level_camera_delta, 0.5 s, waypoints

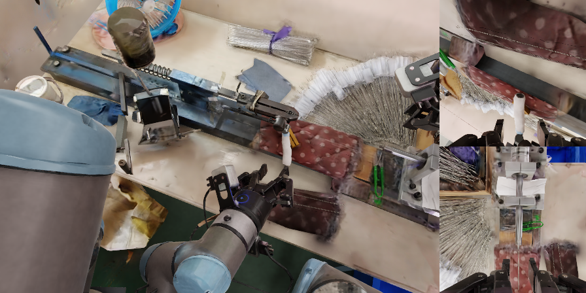R 358 499 289, 0 100 0, -36 0 -93, 26. L 116 632 231, 49 44 75, -85 43 31, 44. Camera 764, 0 91 42, 100 0 0

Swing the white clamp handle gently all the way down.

R500500500500501500499 L499499499501500500501
